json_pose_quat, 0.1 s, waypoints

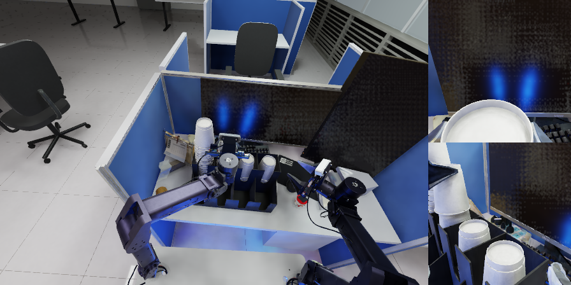R 337 -247 290, 65 76 -1, 76 -65 -2, 88. L 420 30 335, 100 -2 -3, -2 -100 -2, 63. Camera -83 69 869, 68 3 -74, 7 -100 3
{"right": {"position": [0.337, -0.247, 0.290], "rotation": [0.299, -0.647, -0.291, -0.638], "gripper": 0.088}, "left": {"position": [0.420, 0.030, 0.335], "rotation": [0.001, -0.718, 0.017, -0.696], "gripper": 0.063}}

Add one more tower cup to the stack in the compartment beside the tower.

{"right": {"position": [0.338, -0.248, 0.289], "rotation": [0.296, -0.646, -0.291, -0.640]}, "left": {"position": [0.420, 0.030, 0.303], "rotation": [0.001, -0.715, 0.016, -0.698], "gripper": 0.058}}
